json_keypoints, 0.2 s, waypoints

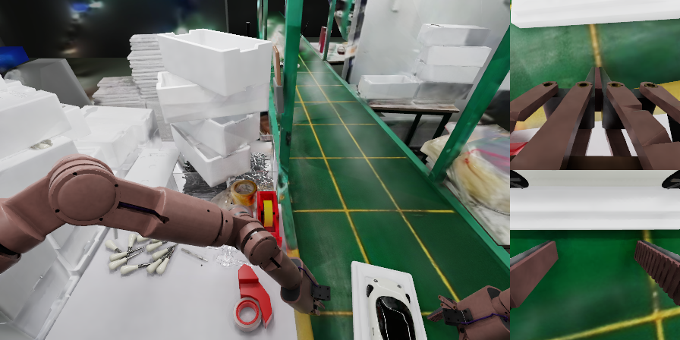R 265 -425 11, 6 20 -98, 96 -27 0, 81. L 329 -161 39, 10 -46 -88, -96 19 -21, 0. Base. Camera 58 -2 675, 79 0 -61, 0 -100 0
{"right": {"points": [257.6, -448.5, 128.7, 216.3, -410.9, 11.1, 313.1, -438.5, 11.4]}, "left": {"points": [316.7, -106.0, 145.6, 319.0, -158.7, 37.4, 338.2, -162.5, 41.5]}, "base": [0.0, 0.0, 0.000]}

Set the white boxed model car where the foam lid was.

{"right": {"points": [258.0, -445.9, 123.0, 216.1, -408.3, 5.5, 313.6, -435.9, 5.6]}, "left": {"points": [317.2, -106.6, 145.0, 319.6, -159.7, 37.0, 338.8, -163.4, 41.1]}}
